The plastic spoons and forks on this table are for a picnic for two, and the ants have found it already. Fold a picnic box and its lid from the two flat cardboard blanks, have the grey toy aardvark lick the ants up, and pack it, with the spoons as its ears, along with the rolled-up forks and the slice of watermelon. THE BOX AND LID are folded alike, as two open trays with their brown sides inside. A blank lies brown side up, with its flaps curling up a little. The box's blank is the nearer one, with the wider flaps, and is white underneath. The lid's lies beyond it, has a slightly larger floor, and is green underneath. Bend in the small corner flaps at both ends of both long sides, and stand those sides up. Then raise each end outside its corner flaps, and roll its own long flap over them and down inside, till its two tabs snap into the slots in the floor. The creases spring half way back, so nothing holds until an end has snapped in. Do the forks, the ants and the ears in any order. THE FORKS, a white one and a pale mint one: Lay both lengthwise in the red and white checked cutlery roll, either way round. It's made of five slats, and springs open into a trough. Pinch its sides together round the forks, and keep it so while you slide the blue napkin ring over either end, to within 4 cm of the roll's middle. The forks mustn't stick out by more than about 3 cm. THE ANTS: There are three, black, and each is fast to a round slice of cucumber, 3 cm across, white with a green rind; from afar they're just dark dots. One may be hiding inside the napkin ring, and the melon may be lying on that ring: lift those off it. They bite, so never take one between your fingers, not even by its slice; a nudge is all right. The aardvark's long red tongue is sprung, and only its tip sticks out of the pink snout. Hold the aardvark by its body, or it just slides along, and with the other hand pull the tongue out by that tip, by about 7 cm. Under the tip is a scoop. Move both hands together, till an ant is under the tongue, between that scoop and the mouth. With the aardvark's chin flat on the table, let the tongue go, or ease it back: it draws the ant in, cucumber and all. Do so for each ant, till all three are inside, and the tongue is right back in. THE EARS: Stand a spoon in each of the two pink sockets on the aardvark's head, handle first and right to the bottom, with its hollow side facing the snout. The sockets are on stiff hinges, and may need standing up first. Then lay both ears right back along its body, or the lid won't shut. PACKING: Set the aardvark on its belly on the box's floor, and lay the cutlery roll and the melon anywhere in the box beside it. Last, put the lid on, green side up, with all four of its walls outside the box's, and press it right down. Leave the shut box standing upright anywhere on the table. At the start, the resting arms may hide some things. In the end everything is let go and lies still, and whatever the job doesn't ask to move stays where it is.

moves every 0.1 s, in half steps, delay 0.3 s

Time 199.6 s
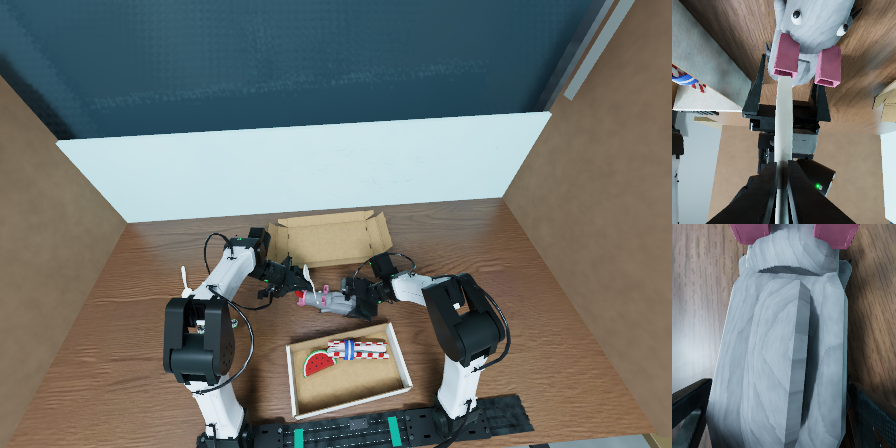C551 R505719339435575508511499599075 L478685338579561497498507600007

R512546470487500496516
R515550470486500493500
R517550470486502493500
R519552471487502491500
R519552471485502490500
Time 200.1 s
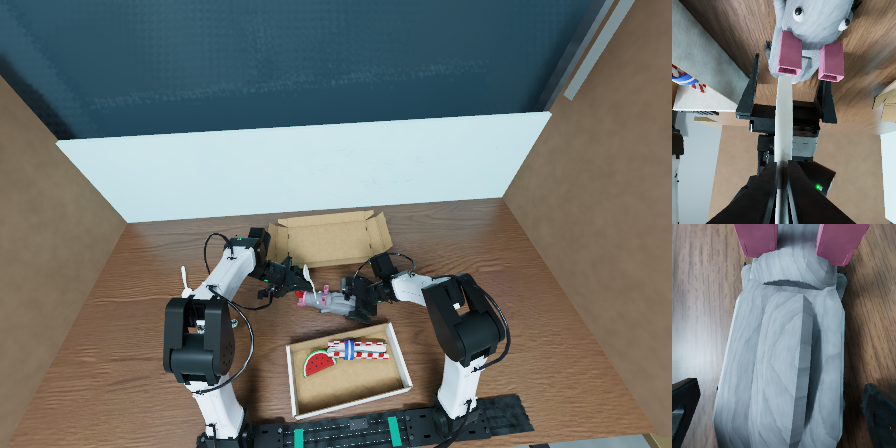C551 R504718339433574508510499599092 L478685338579561497498507600007

R520554470485502490500
R515522483490502493500
R511492496496502494500
R510484498498502495500
R507474508
R510496498498502495500
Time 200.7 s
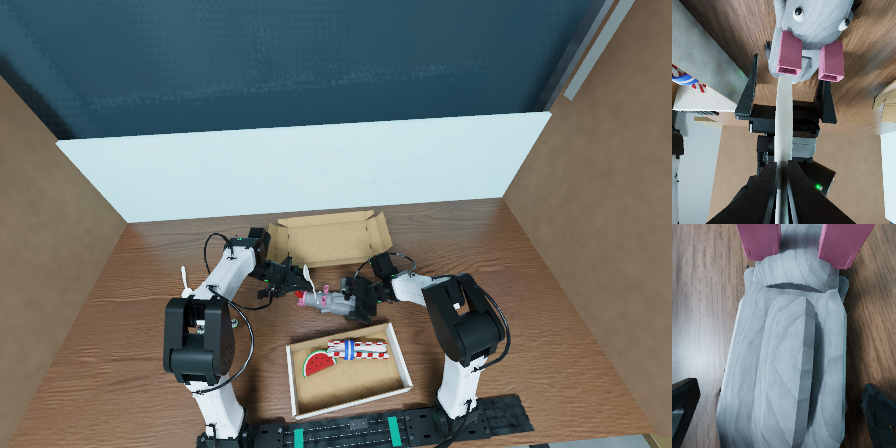C551 R505718338433574506510501600092 L478685338579561497498507600007

R513516491495502493500
R514526489493502492500
R513526491493502492500
R513524491495502493500
R512524493495502493500
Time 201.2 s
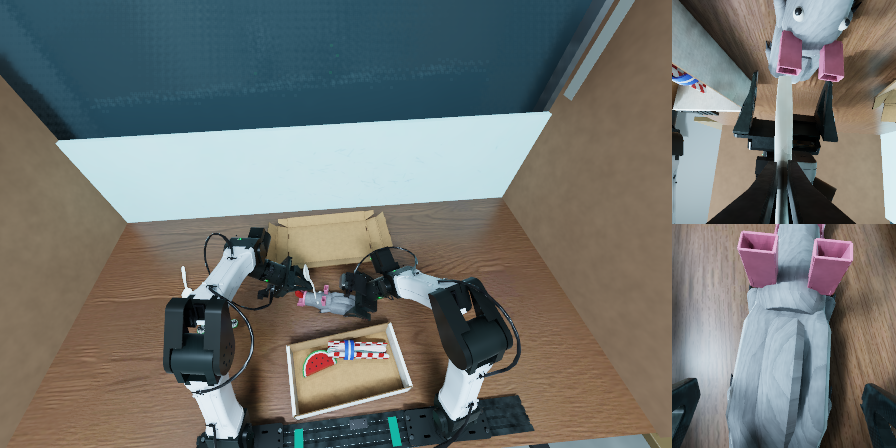C551 R504712340432573508510498599092 L478685338579561497498507600007

R512524493495502493500
R512524495495502493500
R512524493495502493500
R512524495495502493500
R512524493495502493500
R512524493495502493500
R512524493495502493500
R512524493495502493500
R512524493495502493500
R512524495496502494500
R512522495496502494500
R510522494496502494500
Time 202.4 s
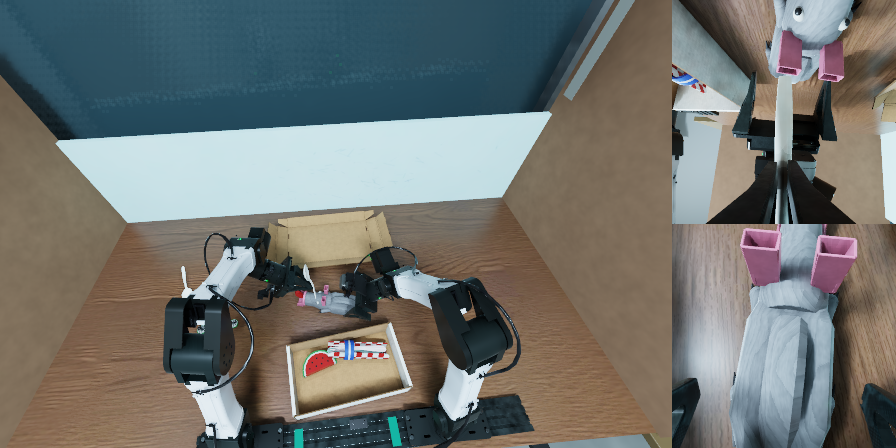C551 R504712339432573507510499600092 L478685338579561497498507600007

R510522494496502494500
R510522494496502494500
R510522494496502494500
R510522494496502494500
R508520493496502494500
R506520492496500496500
R506518492
R504516491
R503516490
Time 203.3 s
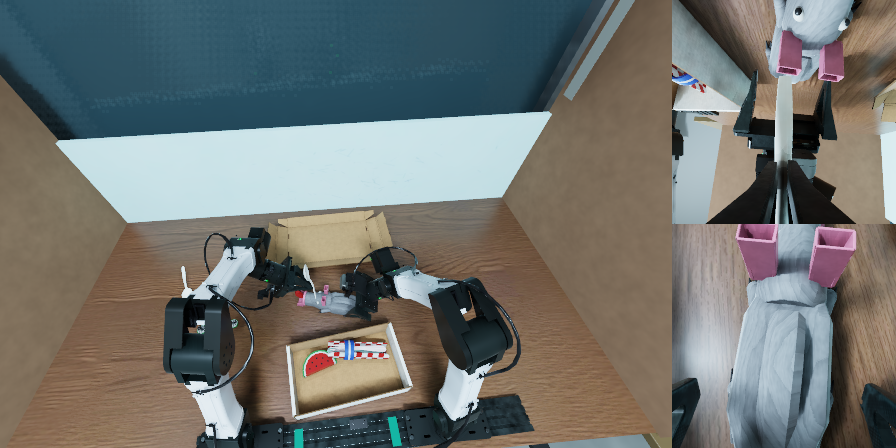C551 R505713339434574508511498599092 L478685338579561497498507600007

R504538482491504496490
R505554476485506495490
R506560474483508494495
R498548481487510496500
R489534490491512496500
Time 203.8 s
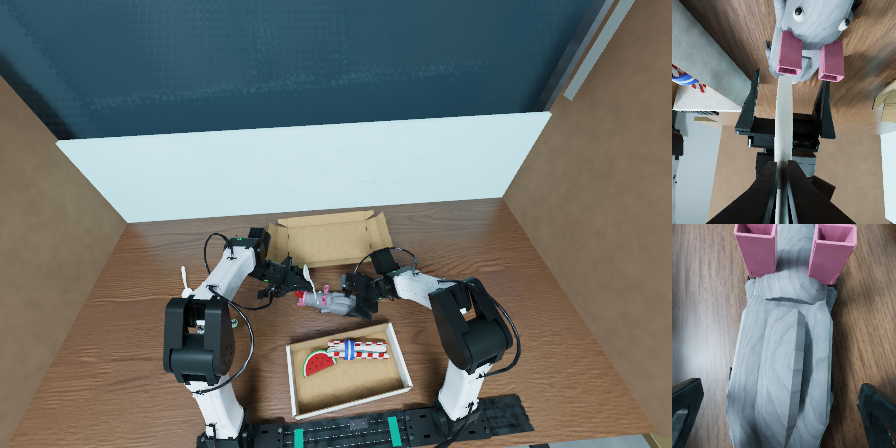C551 R505714339434575508511499599085 L478685338579561497498507600007

R489524490493508496500
R495522488491506496500
R495500502498504499500
R489478513505502503500
R488478512505500503500
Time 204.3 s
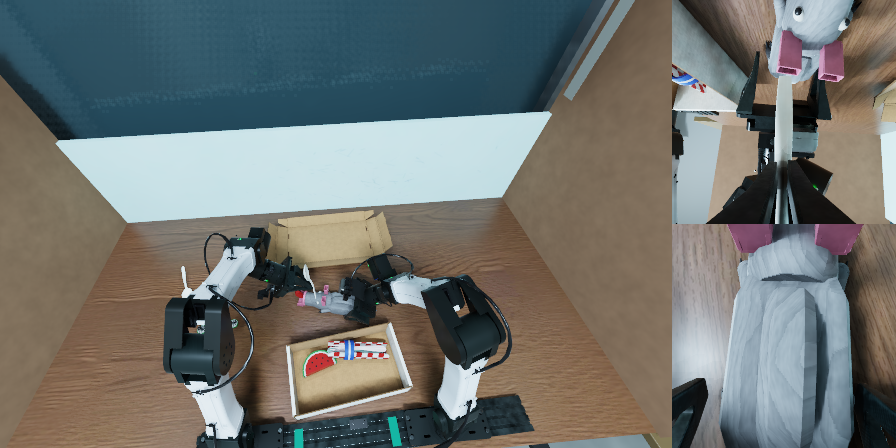C551 R505719338436576509517502599083 L478685338579561497498507600007

R488478512505500503500
R488478512505498503500
R488478512505498503500
R488478512507498504500
R488480510507498504500
R488482510505498503500
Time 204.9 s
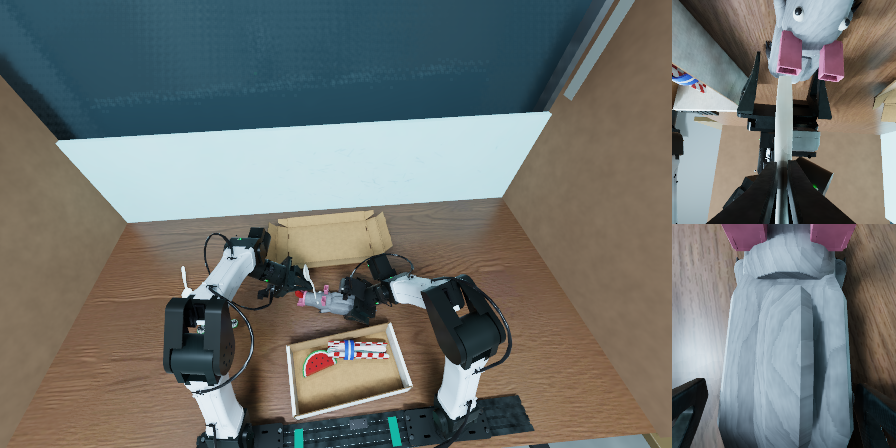C551 R505719339437577510518503598083 L478685338579561497498507600007

R488480510505498503500
R488480510505498503500
R488480510505498503500
R488480510507498504500
R488480510507498504500
R489482508505500503500
R491482509505500503500
R491482509505500503500
R491482509505500503500
R491482509505500503500
R492482512505500503500
R492482512505500503500
R491482509505500503500
R491484509505500503500
R491484509505500503500
R491484509505500503500
R492484507505500503500
R493484510505500503500
R494484508505500503500
R493484510505500503500
R492474516509500504500
R488464523513500506500
R489466522513500506500
R491472518509500504500
R492480512505500503500
R493484510
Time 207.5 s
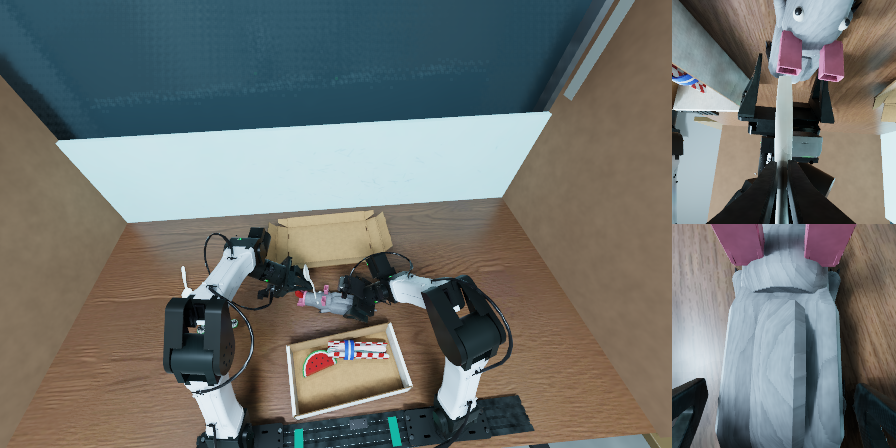C551 R504718340436576511518501598083 L478685338579561497498507600007

R495486506504500502460
R496488504504500502460
R496488507504500502460
R496488507504500502460
R496488507504500502460
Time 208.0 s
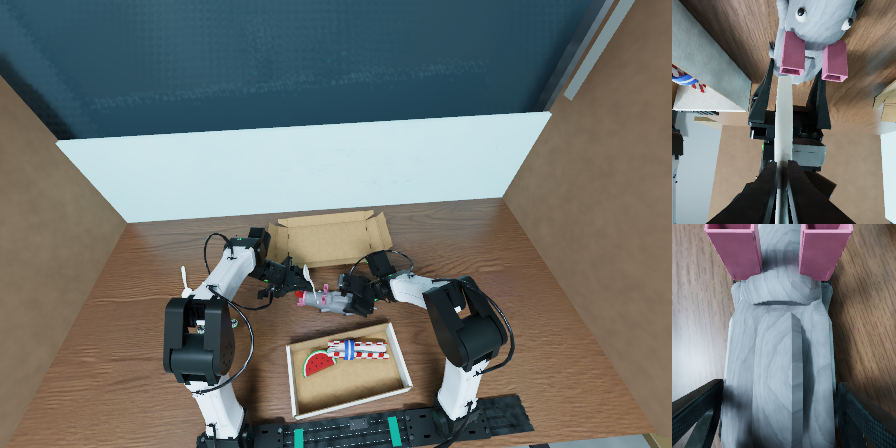C551 R503716341435575512518499598062 L478685338579561497498507600007

R496488507504500502460
R496488507
R496488507
R496488507
R497488505
R497494501
R498500495499498502490
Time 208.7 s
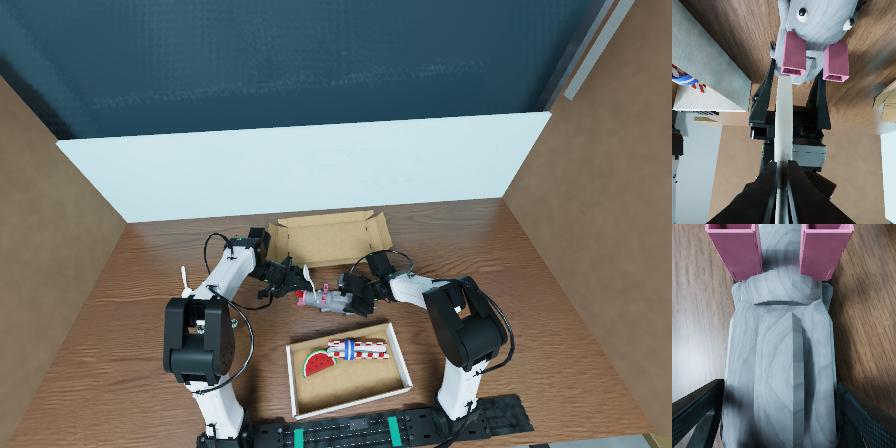C551 R503716341436575513518499598062 L478685338579561497498507600007

R500506491
R502510487496498500490
R502512487
R502510487
R502512487
R502510487
R502510487
R502510487
R502512487
R502510487
R502512487
R502510487
R502512487
R502510487
R502510487
R502510487
R502510487
R502510487
R502510487
R502510487
R502510487
R501510489
R502508492
R501508494
R501508494
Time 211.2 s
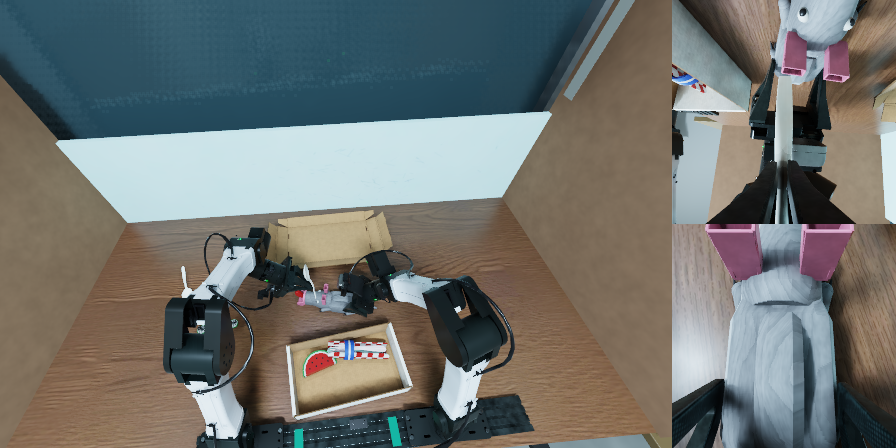C551 R503716341435575513518499598062 L478685338579561497498507600007

R501508494
R501508494
R501508494
R501508494 L508504502504502502494
R501508494 L513506502505504503494
R501508494 L515508501506506505494
R503508495 L518508500507506508494
R501508494 L515510501509506509494
R501508494 L514510503508506511494
R501508494 L508506502506504510494
R503508495 L503504504505502507494
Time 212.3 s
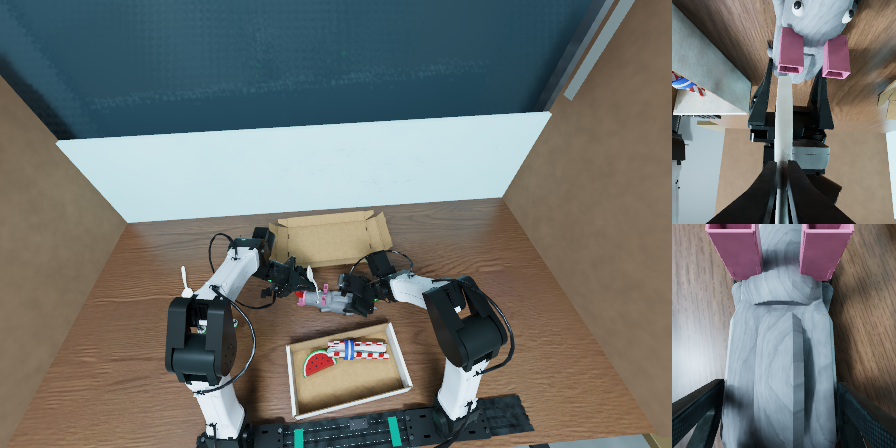C551 R503716341435575512518499598062 L481687338579562497502503600007

R503508495 L499502506504500504494
R501508494 L498500504
R501508494
R501508494
R501508494
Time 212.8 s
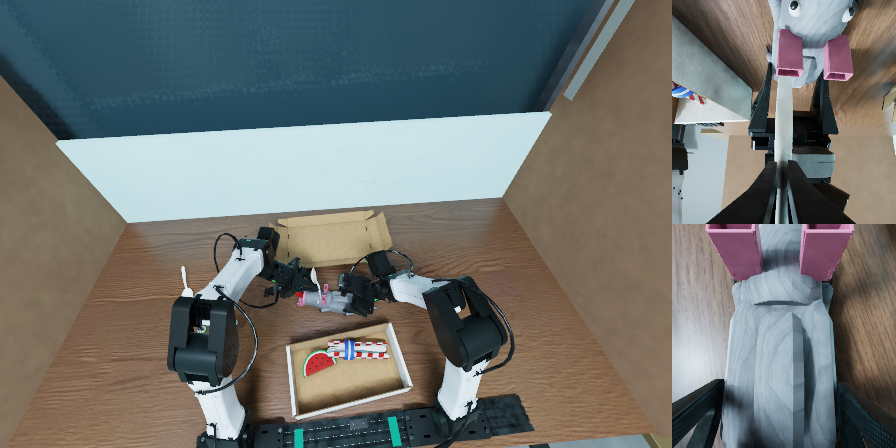C551 R503716341435575512518499598062 L482687338577564496504501600007

R503508495
R503508495
R501508494
R501508494
R501508494
R503508495 L502496501
R503508495 L502496501
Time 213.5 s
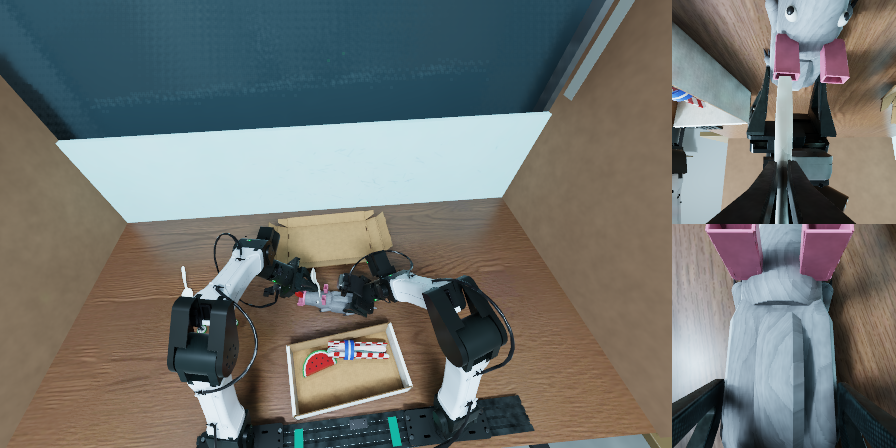C551 R503716341435575512518499598062 L481688339576565497504500600007

R501508494 L502496501
R503508495 L500496500
R503508495 L500496500
R501508494 L500496500
R501508494 L500496500
R503508495 L500496500
R503508495 L500496500
R501508494 L500496500
R501508494 L500496500
R503508495 L500496500
R503508495 L500496500
R503508495 L500496500
R501508494
R501508494
R503508495
R503508495
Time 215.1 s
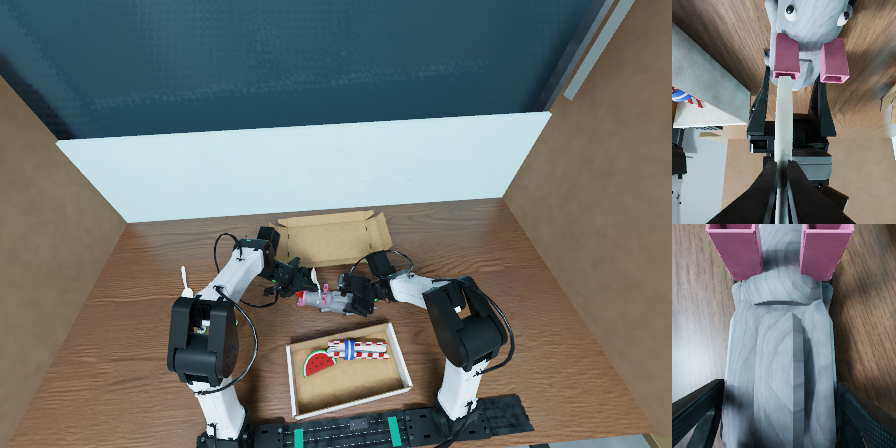C551 R503716341435575512518499598062 L482688339576565497504500600007

R501508494 L501498503
R503508495 L501498503
R503508495 L501498503
R503508495 L501498503
R503508495 L508500502504502502494
R503508495 L515504501504506504494
R501508494 L521506499506508505494
R503508495 L521508499507508508494
R503508495 L513506502506506505494
R503508495 L505504503504502504494
R503508495 L499502506
R501508494 L497508505501500503494
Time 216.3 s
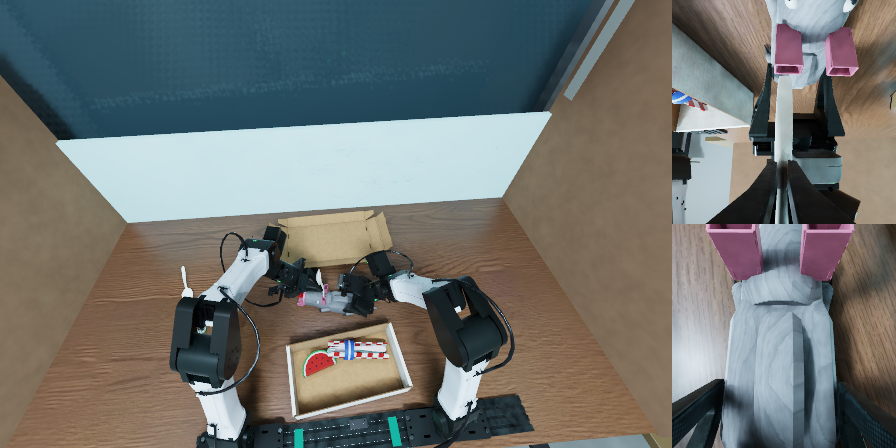C551 R503716341435575512518499598062 L485688338574567495508498600007

R503508495 L498514504
R503508495 L499516506498500504494
R501508494 L500522504
R503508495 L500528504494500504494
R503508495 L500530504494500504494
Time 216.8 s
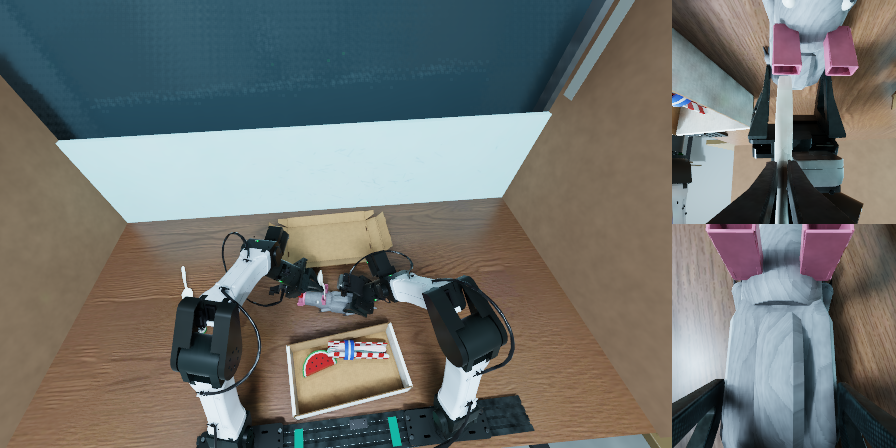C551 R503716341435575512518499598062 L485689338574567496508497600007

R503508495 L498530504492500503494
R503508495 L498528504494500504494
R503508495 L498524504495500502494
R503508495 L499522502
R503508495 L498522504
